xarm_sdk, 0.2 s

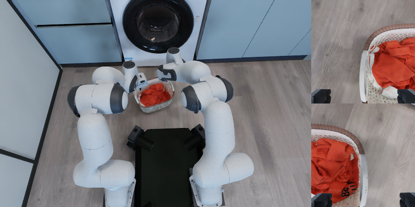R 680 -96 231, 0 -1 -100, 35 -94 1, 76. L 580 172 236, 1 2 -100, 35 -94 -1, 78. Camera -114 19 1321, 48 1 -88, -3 -100 -2
right.set_servo_cartesian([679.9, -96.2, 230.8, 179.4, 0.2, 20.7])
right.set_gripper_position(832)
left.set_servo_cartesian([580.3, 172.4, 236.2, -179.3, -0.8, 20.2])
left.set_gripper_position(850)

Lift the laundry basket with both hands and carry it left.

right.set_servo_cartesian([676.3, -96.2, 233.5, 180.1, -0.1, 20.2])
right.set_gripper_position(846)
left.set_servo_cartesian([577.0, 173.6, 231.2, -180.3, 0.5, 20.4])
left.set_gripper_position(846)
